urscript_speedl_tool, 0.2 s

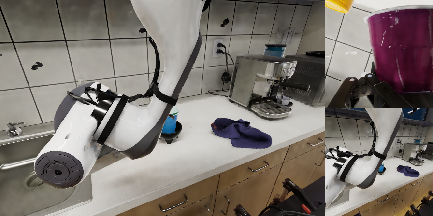R -218 278 509, -18 26 95, -90 34 -27, 69. Camera 451, 0 43 90, 100 1 0

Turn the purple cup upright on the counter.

speedl(in_tool([0.006, 0.004, 0.004, -0.02, 0.01, -1.85]), a=5)
rq_move(54)
